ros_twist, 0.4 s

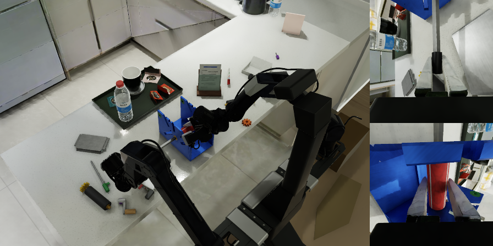R 416 21 72, 74 14 -66, 67 -3 74, 36. L 426 250 72, 47 -71 -52, -73 2 -68, 17. Camera -235 649 1148, 48 -45 -75, -69 -73 0

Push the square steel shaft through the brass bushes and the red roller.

right_twist: {linear: {x: 0.000, y: 0.000, z: 0.000}, angular: {x: 0.00, y: 0.00, z: 0.00}}
right_gripper: {position: 0.022}
left_twist: {linear: {x: 0.004, y: -0.026, z: -0.003}, angular: {x: -0.03, y: 0.00, z: -0.05}}
left_gripper: {position: 0.003}
